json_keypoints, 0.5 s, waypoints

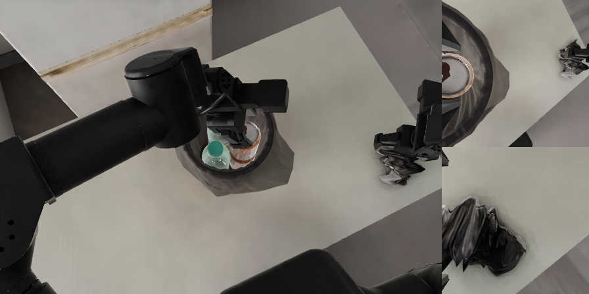R 235 -468 67, 0 0 -100, -59 -81 0, 106. L 375 -103 279, -21 -37 -91, -87 50 0, 57. Camera 157 42 1050, 25 -10 -96, -37 -93 0
{"right": {"points": [234.8, -467.9, 187.4, 272.2, -416.6, 67.6, 197.9, -518.5, 67.2]}, "left": {"points": [400.3, -58.8, 387.4, 341.9, -83.9, 278.6, 408.6, -122.3, 278.9]}}

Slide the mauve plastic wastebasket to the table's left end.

{"right": {"points": [234.9, -467.9, 187.4, 272.3, -416.6, 67.6, 197.9, -518.6, 67.2]}, "left": {"points": [407.4, -56.6, 389.3, 358.8, -115.9, 289.4, 433.1, -132.0, 291.7]}}
